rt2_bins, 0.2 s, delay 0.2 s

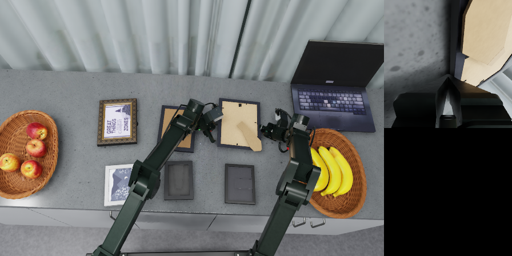R 524 -343 11, 54 44 -72, 8 82 56, 0. L 541 -142 11, 27 -67 -69, 92 39 -1, 0. Camera -8 2 1135, 43 -4 -90, -1 -100 4

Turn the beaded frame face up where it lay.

0 126 137 151 144 131 130 214 129 129 128 128 128 129 255
